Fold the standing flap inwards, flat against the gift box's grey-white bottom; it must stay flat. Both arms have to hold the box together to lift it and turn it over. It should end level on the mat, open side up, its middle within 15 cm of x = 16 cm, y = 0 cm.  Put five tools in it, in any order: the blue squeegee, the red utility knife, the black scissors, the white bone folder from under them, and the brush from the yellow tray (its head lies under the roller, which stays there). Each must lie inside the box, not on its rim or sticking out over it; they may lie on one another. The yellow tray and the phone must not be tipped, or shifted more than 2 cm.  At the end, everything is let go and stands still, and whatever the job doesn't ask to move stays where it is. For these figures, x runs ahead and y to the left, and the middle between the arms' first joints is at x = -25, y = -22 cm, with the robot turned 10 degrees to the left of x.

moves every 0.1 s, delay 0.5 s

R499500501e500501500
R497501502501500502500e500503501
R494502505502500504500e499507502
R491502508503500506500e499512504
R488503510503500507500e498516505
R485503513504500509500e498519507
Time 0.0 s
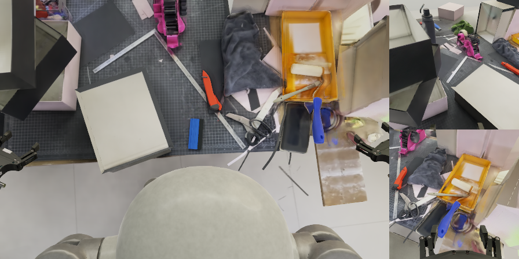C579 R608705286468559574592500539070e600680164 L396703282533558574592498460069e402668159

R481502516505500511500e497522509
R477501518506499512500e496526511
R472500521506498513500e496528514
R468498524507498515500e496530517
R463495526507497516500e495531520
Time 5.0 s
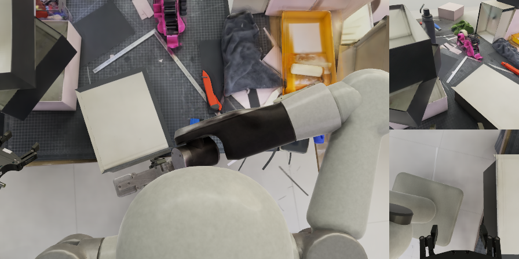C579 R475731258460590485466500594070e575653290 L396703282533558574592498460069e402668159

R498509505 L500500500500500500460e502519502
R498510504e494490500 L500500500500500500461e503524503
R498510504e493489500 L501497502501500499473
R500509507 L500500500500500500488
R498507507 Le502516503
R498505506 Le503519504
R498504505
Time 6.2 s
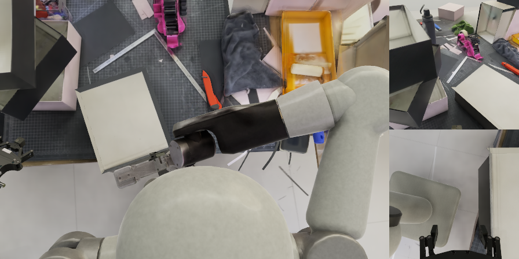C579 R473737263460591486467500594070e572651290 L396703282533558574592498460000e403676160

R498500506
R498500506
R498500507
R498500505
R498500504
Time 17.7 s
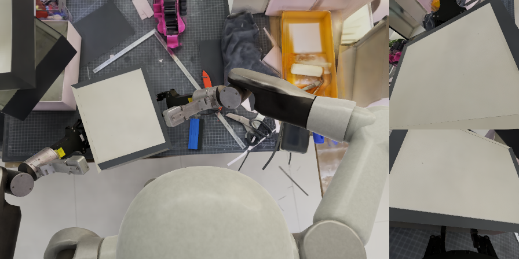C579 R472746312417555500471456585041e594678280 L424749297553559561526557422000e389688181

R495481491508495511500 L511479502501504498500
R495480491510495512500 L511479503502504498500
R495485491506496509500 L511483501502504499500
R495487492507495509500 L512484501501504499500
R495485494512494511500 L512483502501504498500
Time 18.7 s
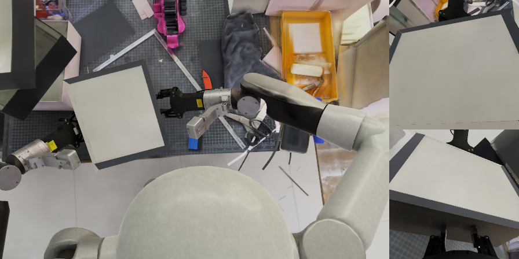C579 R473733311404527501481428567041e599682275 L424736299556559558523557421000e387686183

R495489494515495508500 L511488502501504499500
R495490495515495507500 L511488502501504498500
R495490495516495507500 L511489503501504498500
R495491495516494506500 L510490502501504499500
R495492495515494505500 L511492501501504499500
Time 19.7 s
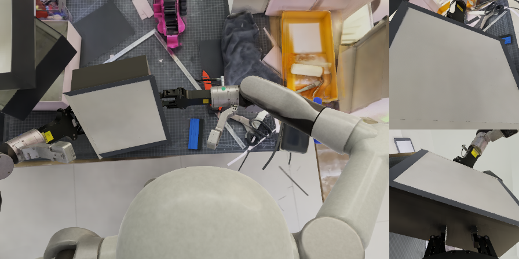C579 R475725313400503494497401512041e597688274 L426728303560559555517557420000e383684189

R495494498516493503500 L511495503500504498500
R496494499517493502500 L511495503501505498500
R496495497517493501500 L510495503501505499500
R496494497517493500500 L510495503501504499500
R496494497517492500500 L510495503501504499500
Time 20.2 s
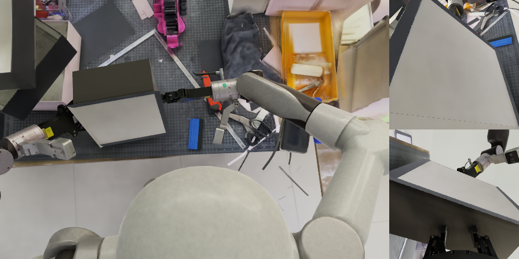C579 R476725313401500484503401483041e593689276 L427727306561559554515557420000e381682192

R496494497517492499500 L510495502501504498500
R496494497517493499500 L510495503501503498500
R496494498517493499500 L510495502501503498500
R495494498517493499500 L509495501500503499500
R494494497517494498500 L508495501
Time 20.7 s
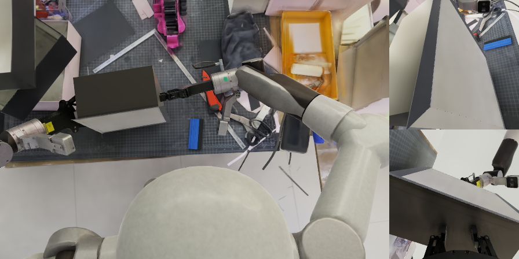C579 R477725314403505476506410457041e591686279 L428727308563559551512557419000e379680196

R494495497517494498500 L508496500
R495496496517494499500 L509497499
R495496496517494499500 L509497499
R494497496517495499500 L509499499
R494497496518496499500 L509500499
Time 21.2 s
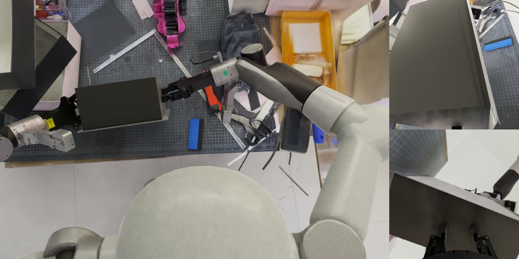C579 R478724315406517469509427432041e589681282 L429727310564559550511557419000e377679199

R494499495518496499500 L509501499501502498500
R494499495517495499500 L509501498
R494499495517495498500 L509501498501501499500
R494500495517496497500 L509502499
R494500495517496497500 L510503499
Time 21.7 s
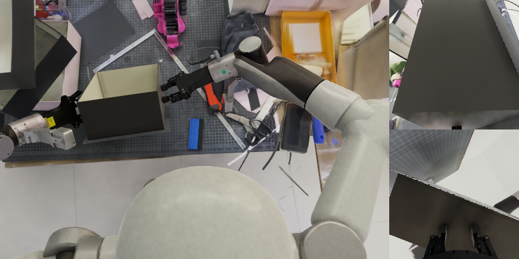C579 R478726316410531470511451414041e590676283 L429728310564559550511557418000e377678200

R494500495516496496500 L510503498
R494502495516496495500 L509504499
R493503495516496495500 L509506499501501498500
R493505495515497495500 L509509499
R493506495515497494500 L509510499
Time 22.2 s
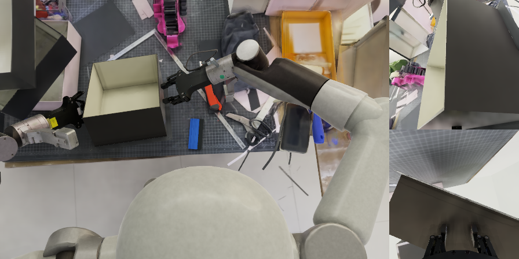C579 R479729318414546479514482403041e592670283 L429732311563559551512557419000e376678201

R493502494509498497500 L510504498
R492502494508498497500 L509504499501501499500
R493506495511498495500 L509507499
R492504493509498496500 L509507498
R491504493508498497500 L509507499
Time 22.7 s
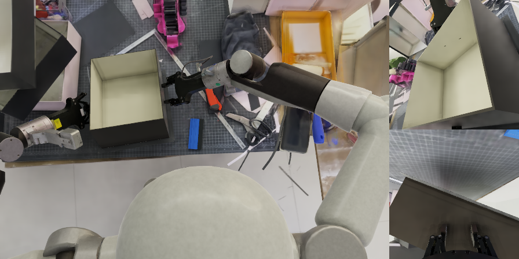C579 R479734319420560491516506401041e593666283 L429737312563558552514557419000e376677202

R491507495510499495500 L509508500501501498500
R491506494509499496500 L509508499
R491506493509499496500 L509508499
R491508494510499495500 L510508499501501498500
R490507494509499496500 L509508499
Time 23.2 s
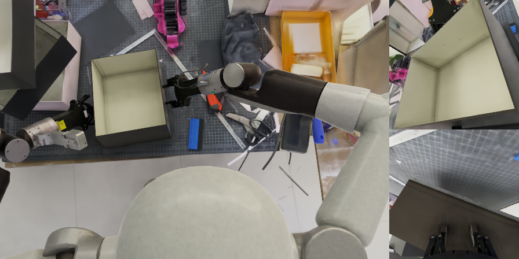C579 R480739320427568502517521404041e592663283 L430742312562559552514557419000e376677204

R490506493504499498500e487491507 L509508499
R490507492501498499500e486490507 L509508499
R490504493500498499500 L509505499502501498500
R490503493 L509503499
R490502492 L509502498501502498500
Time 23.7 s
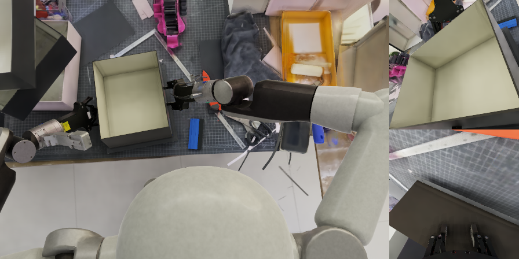C579 R480746321435575517517536408041e590662285 L430749312561559553515557419000e376679206

R490501492499498501500 L509501498500502498500
R490500492e492495504 L509501498
R490500492e491494504 L509501498
R491500492500498501500 L509501497
R491501491 L509502496
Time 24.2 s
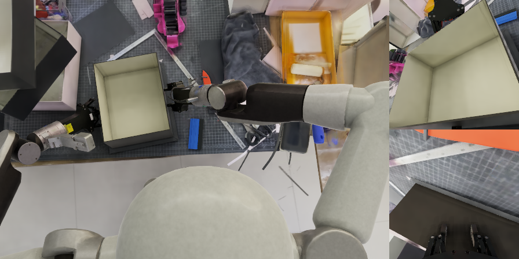C579 R480751321439577519518537409041e585660287 L430754312561558554515558420000e377683206

R496501494499498500500 L504502496
R501501496499499500500 L499502497499500499500
R504501498 L496501497
R509498499 L492498498
R512496502 L489494499
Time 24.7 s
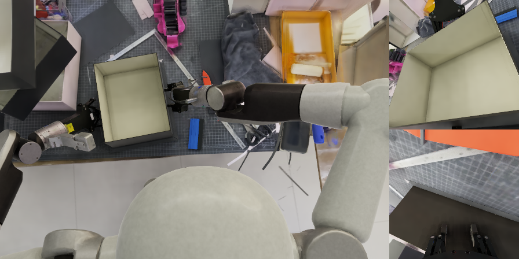C579 R480752321440578520517537409041e584659287 L430755313561558554516558420000e378684206

R512494503 L489494499
R510495502e504490497 L490495499
R509492502e504488497 L492492499
R509488502 L493489499
R510486502 L494487499
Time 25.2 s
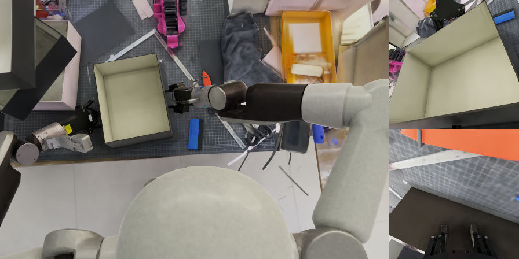C579 R482752321440578518518536408040e585658287 L428755312562558553516557419000e377683206

R510487501 L494487499
R509487501 L495487499
R509487501 L495487499
R507491502 L497491499
R504496501 L499496500
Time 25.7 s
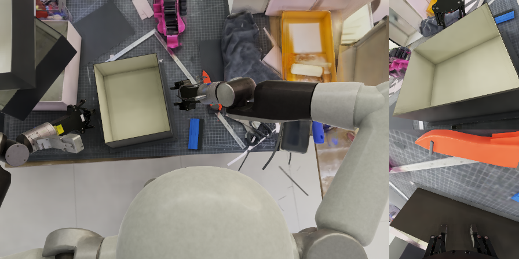C579 R486748322440578519519536409040e588654285 L424751311562558554516557420000e376679205

hold
hold
hold
hold
hold
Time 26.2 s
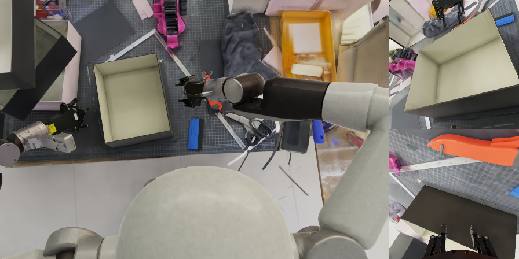C579 R490743323440578519518536409040e592650283 L421746311561558553516557419000e375676204

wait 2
R501500501500502499500e499499500
R505501503498506499500e500498500
R509502506497510499500e501498499
R516505509495514498500e502498498
R523507510494518497500e504497497
R530510509493521495500e504496497
R535512504491523494500e505496496
R540514499490523492500e505496496
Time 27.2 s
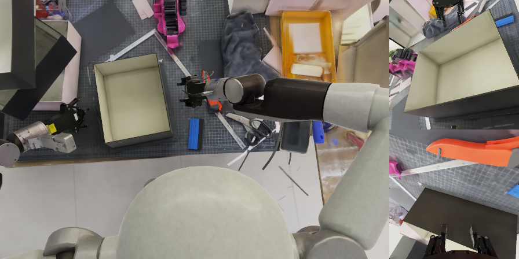C579 R491743323442579521513534407040e592650282 L421746311562558553516557419000e375676203

R543515493489522491500e505496496
R545515487488521489500e505496496
R546514481487520488500e505496496
R543512475486518489500e505496496
R540509471486515489500e505496496
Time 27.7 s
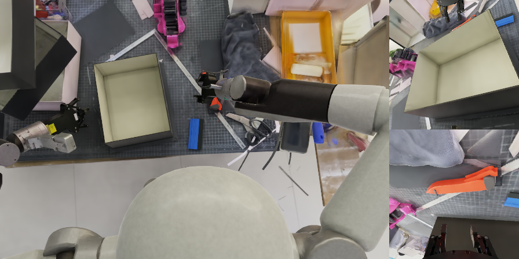C579 R505748327457586528481521404040e594648281 L421746311562558553516557419000e375676203

R536506471488512489500e504496496
R529503472489509491500e504497497
R523501475490506492500e503498497
R517500481493505494500e502498498
R510500489496503497500e502499498
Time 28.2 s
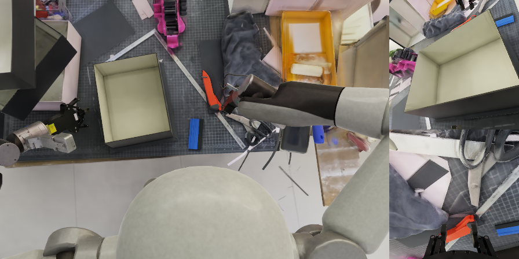C579 R528755318484597516450506414040e597646279 L421746311562558553516557419000e375676203

R505500495e501499499
R502500498
hold
hold
hold
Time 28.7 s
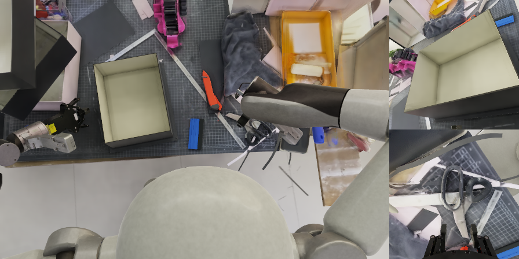C579 R540756306499600501439500421040e598645278 L421746311562558553516557419000e375676203

R499510500e494502505
R498529500500499500500e484507512
R498534500e481509514
R500520498e489506509
R501506500
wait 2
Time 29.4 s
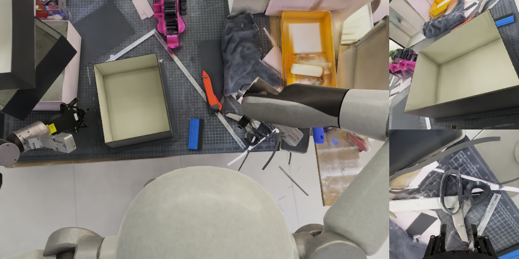C579 R540759306499600501438500421040e597645278 L421746311562558553516557419000e375676203

hold
R500502501500499499460
R500504500500499499460
R500503499500500500472e505510499
R500502499500500500476e507510498
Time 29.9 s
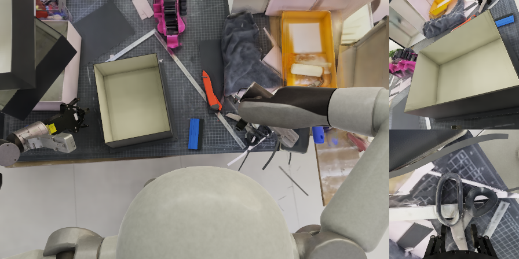C579 R540766305499600500439500421040e593647281 L421746311562558553516557419000e375676203

R500502499499500500476
R501502499499500500476
R501497499
R501492499
R500487499
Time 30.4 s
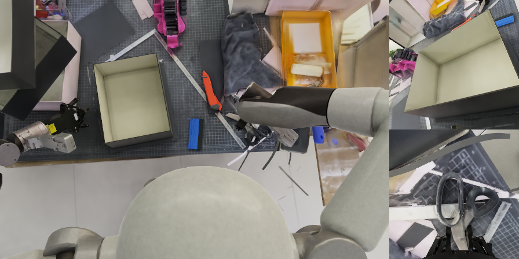C579 R540766305500600501440500420025e594648281 L421746311562558553516557419000e375676203

R499485501e508499494
R499490502e507502496
R498497500
hold
hold
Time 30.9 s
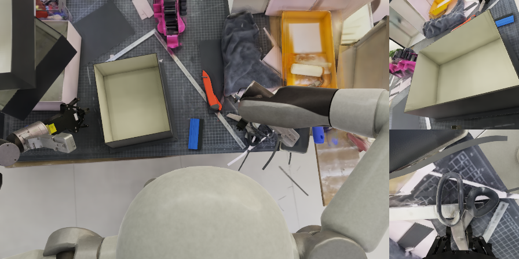C579 R540765305500600499440500420025e595649281 L421746311562558553516557419000e375676203

hold
R498499499e500500500
R494500496499501502490e500501500
R489500491496502504490e499502501
R483500485494503505490e498503502
R477499482493503507490e497504502
R471498479491504508490e497505503
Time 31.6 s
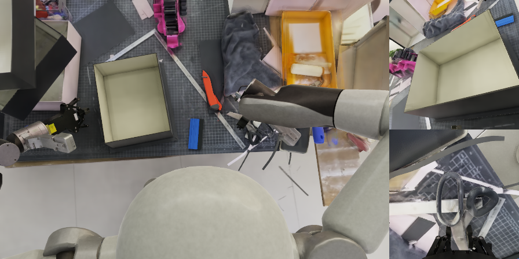C579 R540762305500600500439500420025e597649279 L421746311562558553516557419000e375676203

R466495474489505510490e496505504
R461492472488506512490e495506504
R456488470486506513490e495507504
R451484467484507514490e494509505
R448479467483508515490e494509505
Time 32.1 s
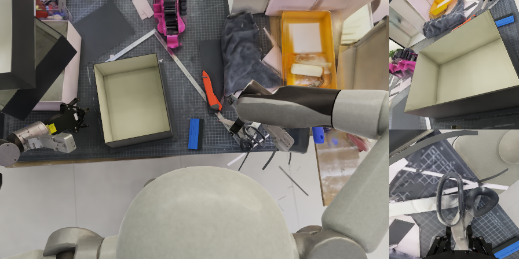C579 R532761298491599490436487424025e596650280 L421746311562558553516557419000e375676203

R446473468482509516490e494510505
R443466470481509517490e493511505
R441459472479510518490e492511505
R441453476478511518490e492512505
R443447481477512518490e492513504
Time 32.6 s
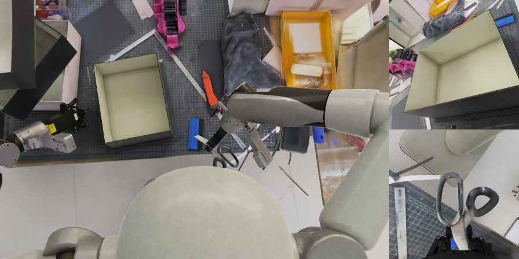C579 R508754280464587465435450443025e594654282 L421746311562558553516557419000e375676203

R444440487476513519490e492513504
R448436494475513520490e492514504
R452432502474514520490e491515504
R456431511473515519490e491516503
R462431520472515519490e491516503
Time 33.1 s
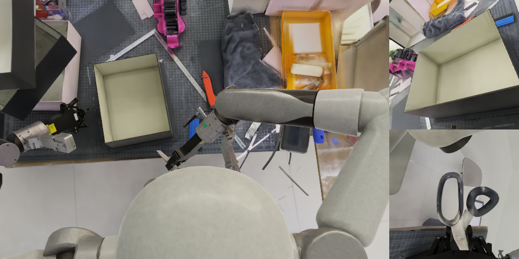C579 R481734266436557448446419477025e591659284 L421746311562558553516557419000e375676203

R468433529471515518490e490517503
R474437538470516517490e490517502
R480442545470517517490e490517502
R487450551469517516490e490517501
R493459557468516515490e490518500
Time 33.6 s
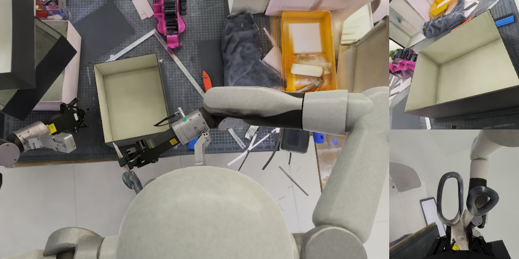C579 R456699267411505454478408532025e587666286 L421746311562558553516557419000e375676203

R498470560468516513490e490518500
R502481562467516512490e490518499
R505492561467515511490e490518499
R507504559467514510490e490518498
R509515555467513508490e490517497
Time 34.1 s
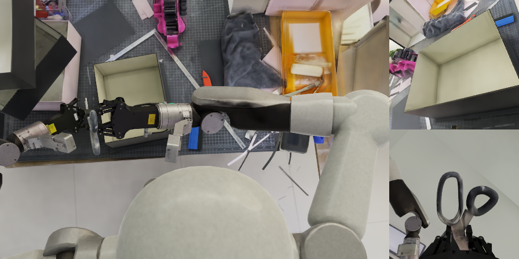C579 R445666293409459498523445580025e582675286 L421746311562558553516557419000e375676203

R510525549467513507490e491517497
R510532542467512506490e491516496
R508539534467510505490e491516496
R507543527468509504490e492516495
R506547519469507503490e492515495
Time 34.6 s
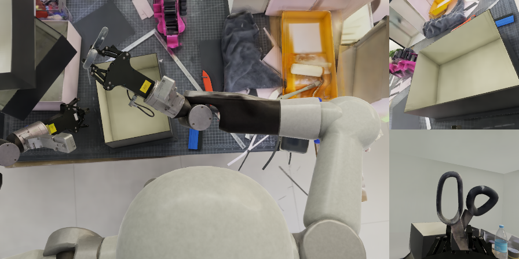C579 R447663322421458544549499587024e577683286 L421746311562558553516557419000e375676203

R504548510470506502490e492514495
R503549503471505502490e492514495
R499546495472503502490e492513495
R498545491473503501490e492513495
R497540486475502501490e492512495
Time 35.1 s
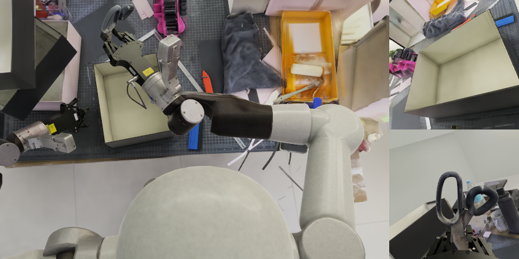C579 R451683341435490576563549560024e573691284 L421746311562558553516557419000e375676203

R496537482477500501490e494511495
R496533480479500501490e495510495
R495529479480500500490e494509495
R494524478482499500490e494508496
R495519479485498501490e496507496
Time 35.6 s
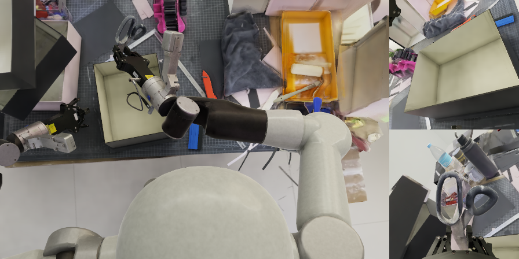C579 R452708340441530575566572523024e570697281 L421746311562558553516557419000e375676203

R496516481487498501490e497506496
R496513484489499500490e497505497
R496509487491499500490e496504498
R497506490494499501490e498503498
R499503495497499501490e499502499
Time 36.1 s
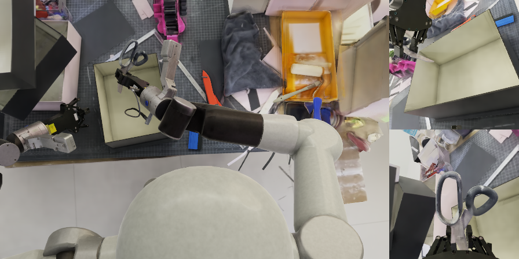C579 R451723330441555559566575496024e567701279 L421746311562558553516557419000e375676203

R499501498e499501500
hold
hold
hold
hold
